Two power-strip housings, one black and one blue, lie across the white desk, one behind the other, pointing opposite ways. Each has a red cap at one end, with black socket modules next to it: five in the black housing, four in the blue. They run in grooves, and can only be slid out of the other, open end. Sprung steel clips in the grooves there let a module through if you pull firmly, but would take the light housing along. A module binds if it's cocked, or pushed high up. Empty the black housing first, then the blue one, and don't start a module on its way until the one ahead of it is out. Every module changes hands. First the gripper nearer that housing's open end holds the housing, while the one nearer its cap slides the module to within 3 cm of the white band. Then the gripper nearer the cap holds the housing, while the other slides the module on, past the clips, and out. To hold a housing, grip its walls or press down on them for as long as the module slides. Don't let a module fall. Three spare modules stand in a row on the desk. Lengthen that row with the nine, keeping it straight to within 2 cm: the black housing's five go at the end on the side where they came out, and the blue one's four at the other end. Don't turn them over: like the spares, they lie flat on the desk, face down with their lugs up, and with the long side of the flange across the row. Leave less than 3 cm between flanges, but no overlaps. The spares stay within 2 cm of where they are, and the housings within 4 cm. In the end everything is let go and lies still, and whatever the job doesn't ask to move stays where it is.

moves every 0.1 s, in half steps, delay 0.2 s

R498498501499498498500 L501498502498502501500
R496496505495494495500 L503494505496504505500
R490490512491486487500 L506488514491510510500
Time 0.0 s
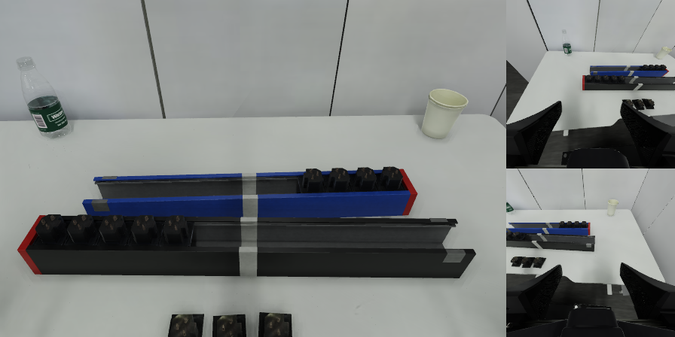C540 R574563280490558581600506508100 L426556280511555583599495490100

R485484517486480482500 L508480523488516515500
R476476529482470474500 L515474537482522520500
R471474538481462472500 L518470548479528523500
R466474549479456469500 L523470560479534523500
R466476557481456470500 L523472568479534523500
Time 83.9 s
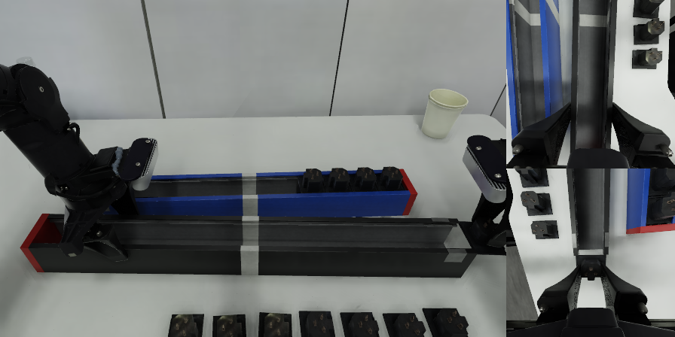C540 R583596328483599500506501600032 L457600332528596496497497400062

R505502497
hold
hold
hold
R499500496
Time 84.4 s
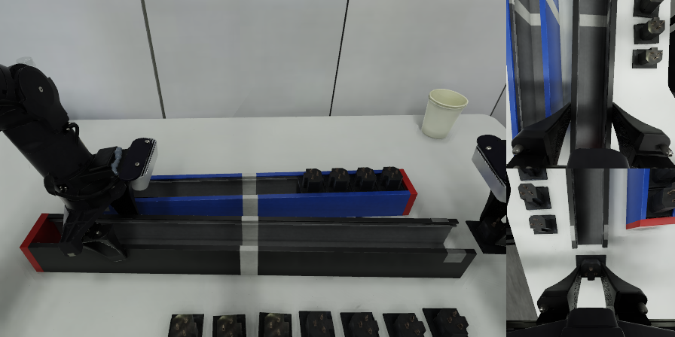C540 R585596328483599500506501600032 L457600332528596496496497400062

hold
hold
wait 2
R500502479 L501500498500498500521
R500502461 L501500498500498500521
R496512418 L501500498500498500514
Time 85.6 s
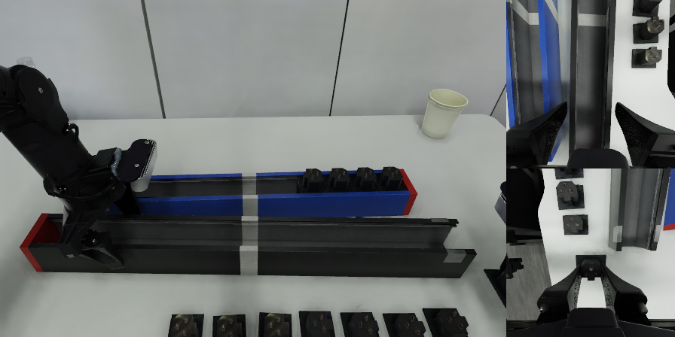C540 R583600308482598497505504600032 L457600332528596496496497400082

R473536493507498498490 L500456537500494500500
R472534503507496498490 L499454572500490500500
R481530503 L499470616500490500500
R487526501 L497492640498490501500
R494518500 L495506609498494501500
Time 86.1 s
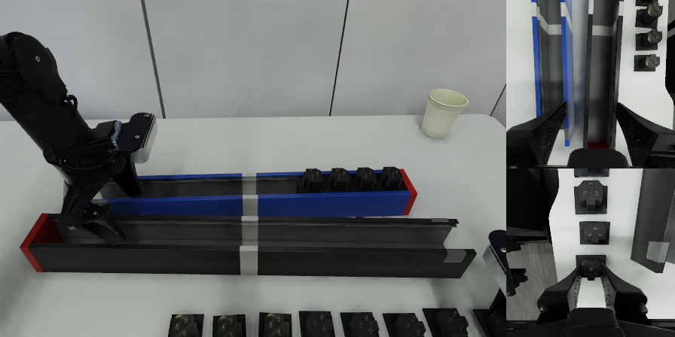C540 R578607300483598498502502600032 L457592339528596498498498400082

R496514499 L496510565
R496510499 L497508524
R497508497 L500504508
R495508496500500500521
R495508496500500500521
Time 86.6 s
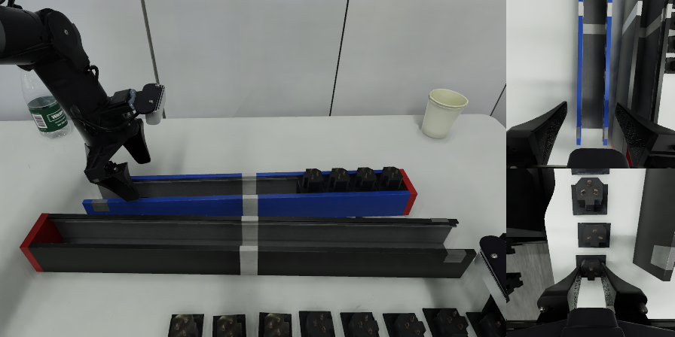C540 R577609301483598499502502600032 L456593356528596499501498400082

R495506496500500500514
R497506497
R497506495
R497506495
R497506497
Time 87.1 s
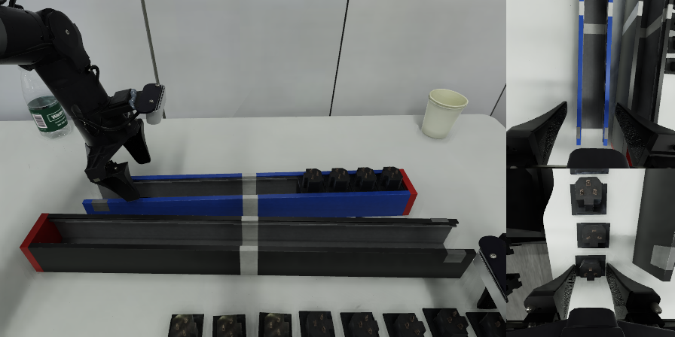C540 R577609301483598499503501600051 L456593357528596498502498400082

R497494497
R497484497
R489456503
R482430514
R462412531499498502500
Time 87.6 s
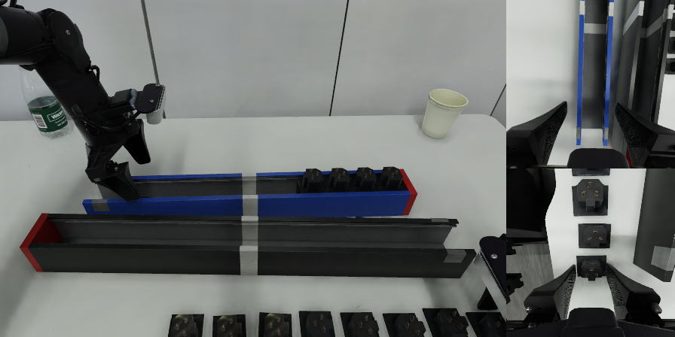C540 R577608300482598499503502600051 L456593357527596498502497400082

R446408545499498504500
R426422567498498506500
R413436584500500506500
R404464598498500508500
R398486607497502510500
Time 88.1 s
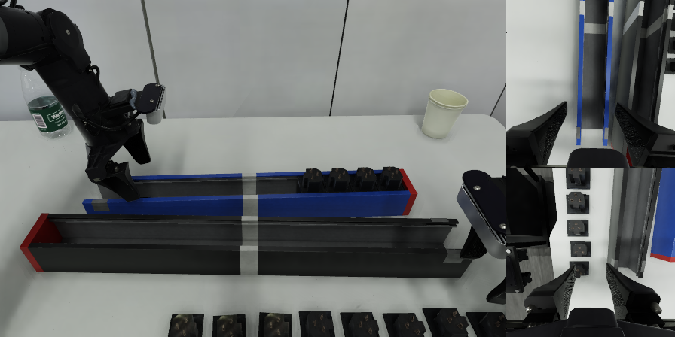C540 R567592311480598499500501600051 L456593357527596498502497400082

R395498610497502512500
R394502612497502512500
R395502610497502510500
R395500610499502510500
R398500598499502510500
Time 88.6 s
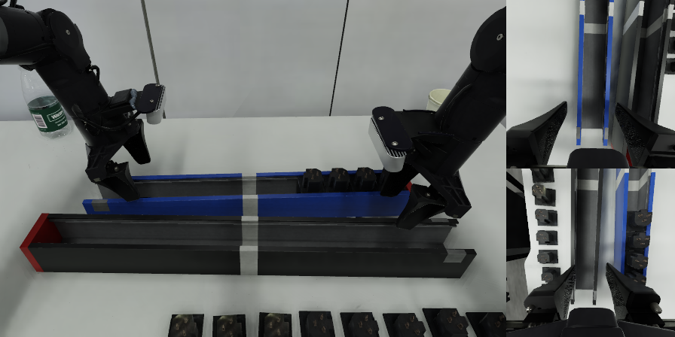C540 R548589334474597498499502600051 L456593357527596498502497400082

R401500587497500512500
R418500564499500512500
R431500547501502511500
R456502525499502510500
R472506513498500508500
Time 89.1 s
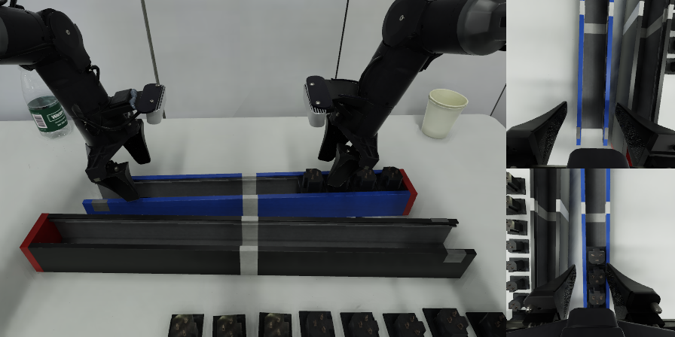C540 R530590354468595498499502600051 L456593357527596498502497400082

R483508502496500505500
R488510499
R490508499
R492506500
R492504500
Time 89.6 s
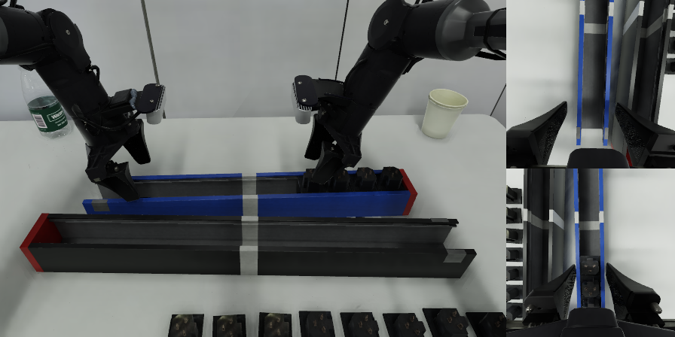C540 R526592357465594497500503600051 L456593357527596498502497400082

R492502500
R492502500
R494502500
R494502500
R492502500
R492502500
R492502500
R494502500
R494502500
R494502500
R496502499
R496502499
R496508499 L504500499
R496514499 L509500498
R496524499 L514504495
R498532501501498498500 L518508495
R497530503 L516528496
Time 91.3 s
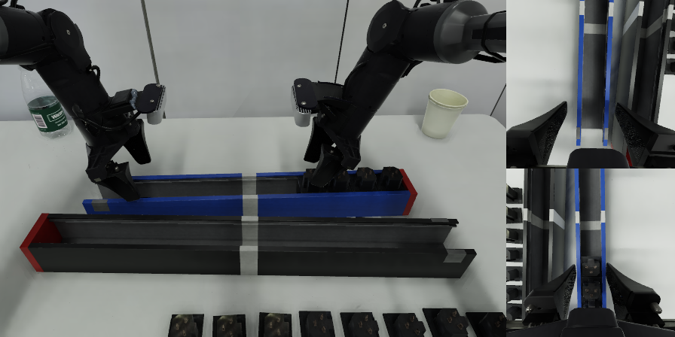C540 R526593356464593496499504600051 L457593357527596498502497400082

R497524503 L509546498
R498514501 L504554499
R498506501 L504552501
R496504501 L506534502
R496502501 L505520504
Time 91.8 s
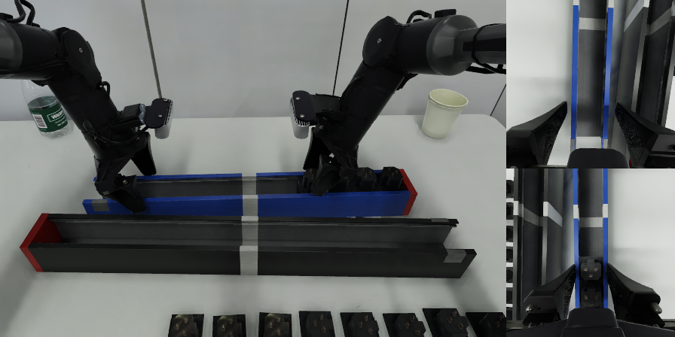C540 R526598356465594495499505600051 L458599355526596496502495400082

R496502501502500501470 L508508502501498498469
R498502501502500501470 L508504502501498498469
R496502501502500501482 L506504502501498498483
R496502501502500501490 L508502502503500497490
R498502501502500501490 L508502502503500497490
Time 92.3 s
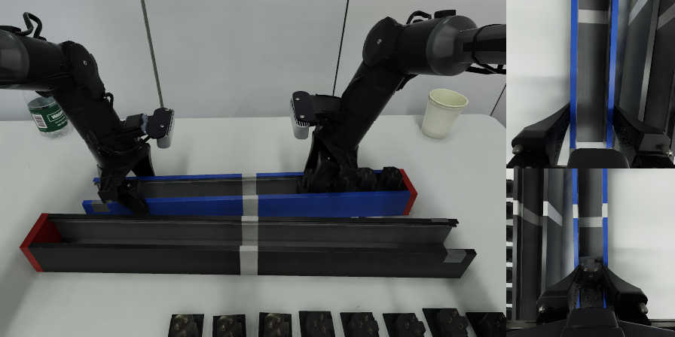C540 R526598356465594495499505600032 L458603355526596496502496400062

R498502501502500501490 L506504502501500498490
R487502501 L506500502
R477502500 L506496502
R450500501 L507494504
R425500500 L507494504
R409500498 L505494504
R406500495 L506494502
R414500497 L506494502
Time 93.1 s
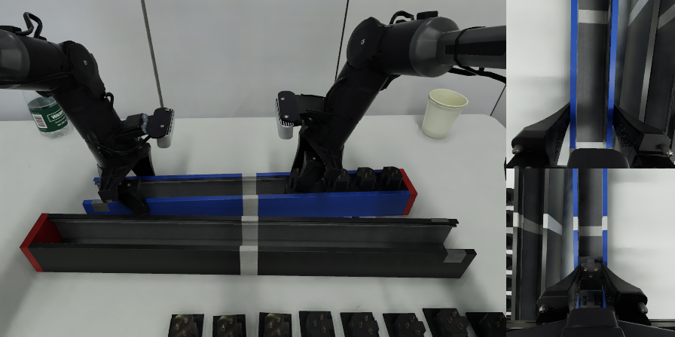C540 R519598356465593495498504600032 L458603355526596496502496400062

R423500500 L506494502
R444500499 L508494502
R461500500 L508494502
R479500500501502496540 L506494502
R492500500501502496540 L506494502
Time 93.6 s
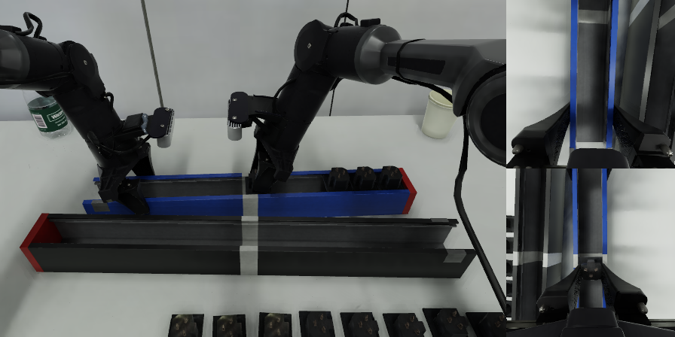C540 R503598356464593496498504600032 L458603356526596497502496400062

R498498499501502498540 L506494502503500497521
R498494499502500499520 L506494502503500497521
R510492501502500499507 L506482502503500497514
R520490501 L506472502
R551488502501500496500 L516454502
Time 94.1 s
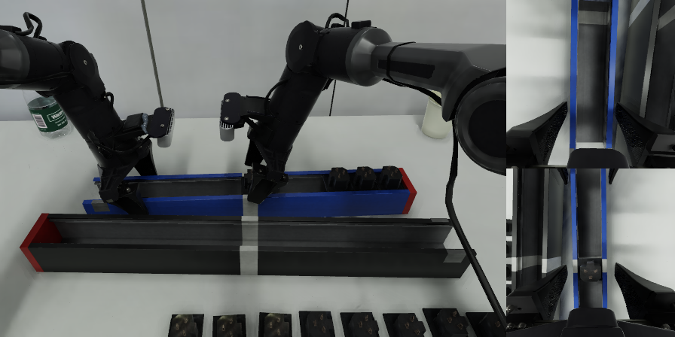C540 R501598356465594496499504600081 L458602356527596497502496400081

R579486505 L526442503504500495500
R611484510504502495500 L555442503504498495500
R629486513506502493500 L579450501504498495500
R636486512506500493500 L605466502504498495500
R636488512508498494500 L620480502504500495500
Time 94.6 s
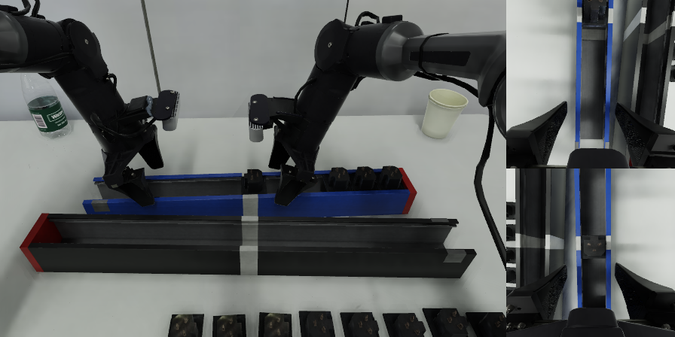C540 R514598355467594493499507600082 L463595357528596498502498400082

R623488513508498494500 L626494502501498496466
R609490511506498493500 L628502502501498496466
R578490509505500495500 L615504503501498498480
R552490506505500497500 L603502503
R527490501 L572502501
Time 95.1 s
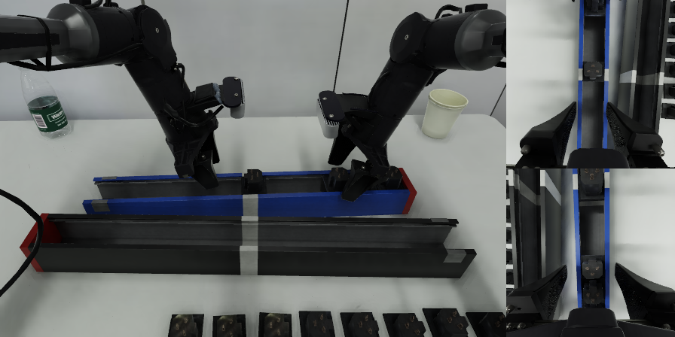C540 R539598357470595495499505600082 L488591358532595501502501400050

R512490501 L549502501
R506490500 L522502502
R506490502 L508502502
R506492502
R506492502
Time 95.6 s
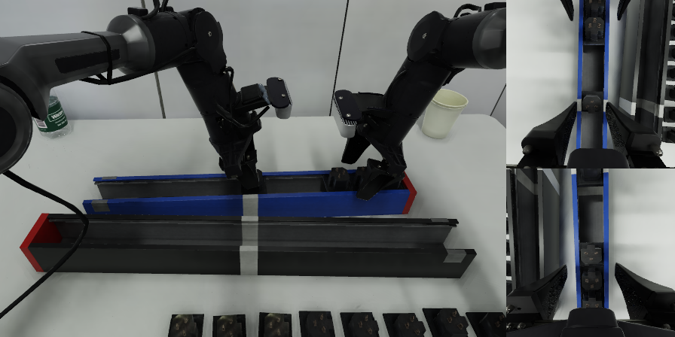C540 R543597357470595495499505600082 L501592358532595501502500400049

R506490502
R506490502
R506492502
R506492502
R506490502
R506490502
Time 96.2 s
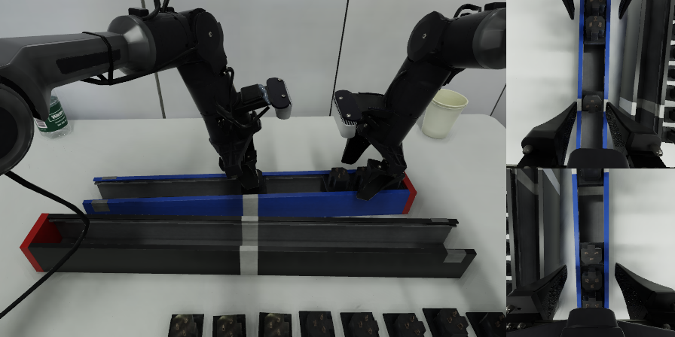C540 R543597357470595495499505600082 L501592358531595501502500400049

R506490502
R506490502
R506490502
R505500504 L502506501
R505512505 L504510499498500499500
R503530505 L507518498496498499500
R502544507502498499500 L507522498
R503544505 L507520498494498498500
R501540504 L506516500
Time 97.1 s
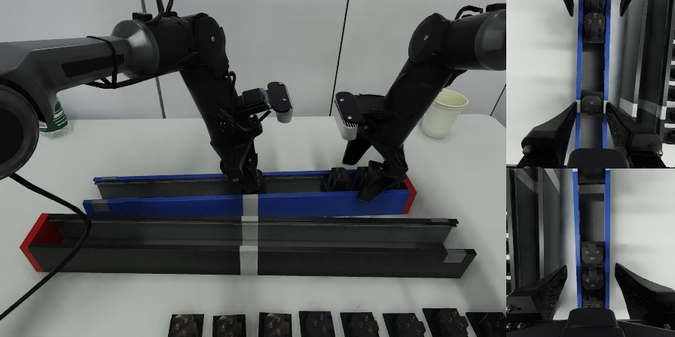C540 R544598357471596496499504600082 L501594358530595500502499400049

R499528502500500500469 L506508500497498497473
R499518502500500500469 L504500499497500497473
R499512502500500500482 L504496499499500498486
R500512500498500499490 L504496499499500498490
R498512499498500499490 L504496501499498498490
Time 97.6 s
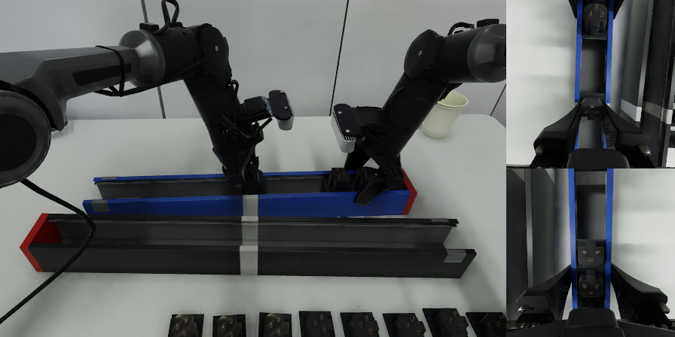C540 R544603357471596497498503600061 L502597358530595498503497400032

R498512499498500499490 L504496501501498498490
R498508501 L492496500
R499504502 L480496499
R499502502 L447498496
L421498499
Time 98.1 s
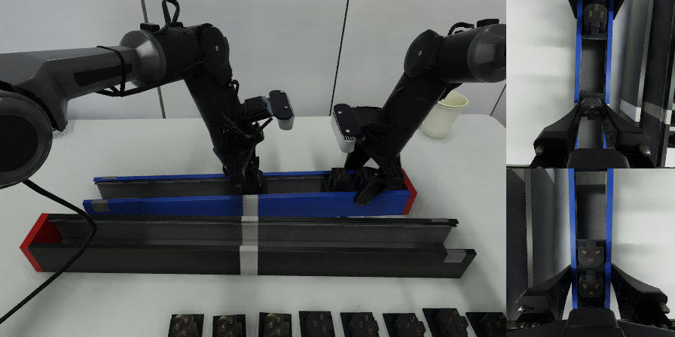C540 R544603357471596497497503600061 L501597357530595498503497400032

R499502504 L391496497
R499502504 L376498497
R499502504 L369498495
L364496496
L366496496
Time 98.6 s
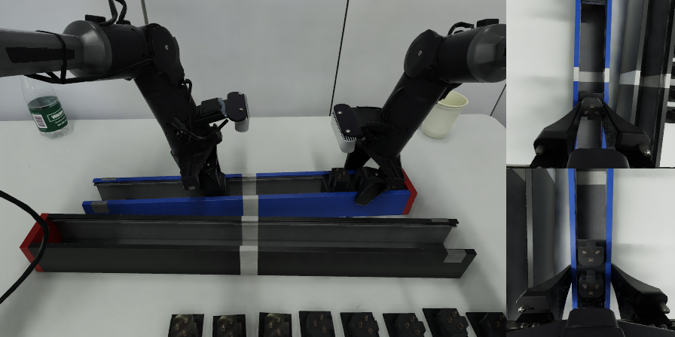C540 R544603357472596496497503600061 L484597356530595497503496400032

L369496495
L379496496
L385494495
L395494496
R500502500500502500490 L402494494
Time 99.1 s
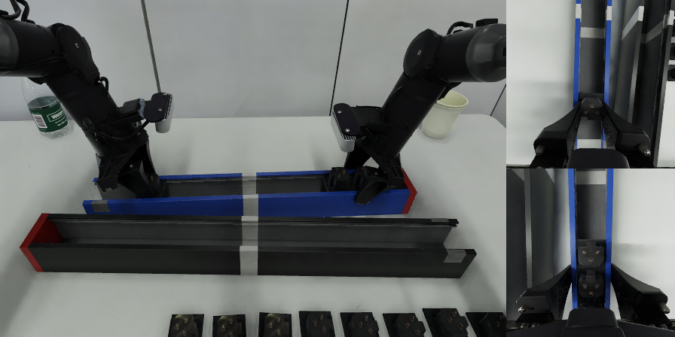C540 R544603357472596496497503600061 L458597355531595497503496400032

L413492493
L413494491
L418494490
L424494491
R503502497 L432494492
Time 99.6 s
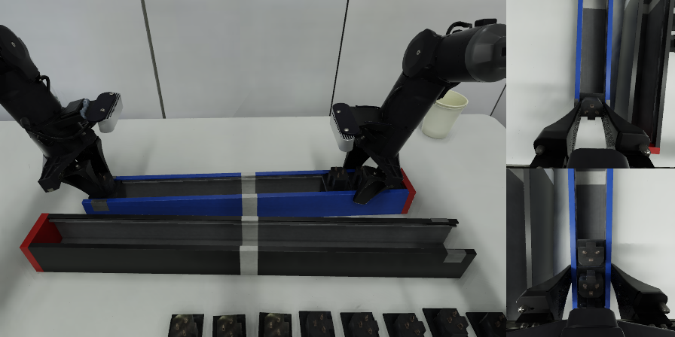C540 R544603358471596496498503600062 L440597355532595498503497400032

R503502497 L440494492
R503502497 L454492494
R503502497 L466492495
R503502497 L482492497
R503502497 L491496495
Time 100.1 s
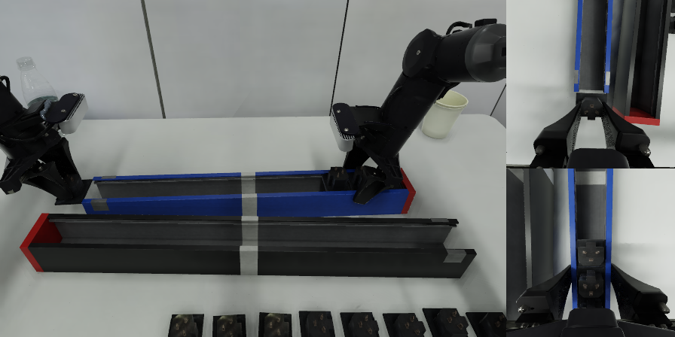C540 R544603358471596497498503600061 L428596354532595498504497400032

R503502497 L495496496
R503502497 L495496495
R503502497 L495496495
R503502497 L497496495
R503502497 L497496495
R503502497 L497496495
R501502496 L495496495
R501502496 L495496495
R503502497 L497496497
R503502497 L499498498
R503502497 L499498498
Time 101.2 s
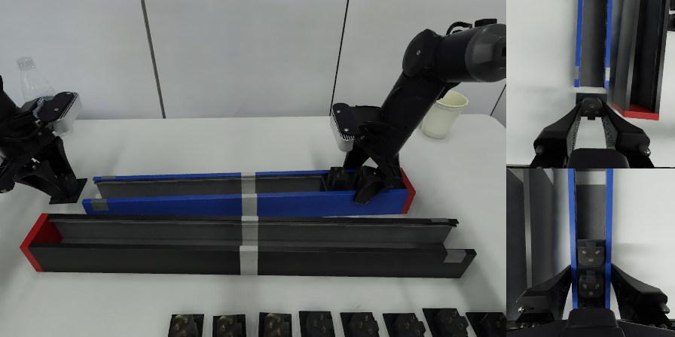C540 R544603358471596497498503600061 L427596354533595498504497400032

R503502497 L499498498
R503502497 L497496497
R503502497500500500521 L503488490
R502502499500500500521 L509478484
R500500500500500500515 L526460466
R496494505 L539446450
R495488505 L559444427
R494482507 L570450411496502499490
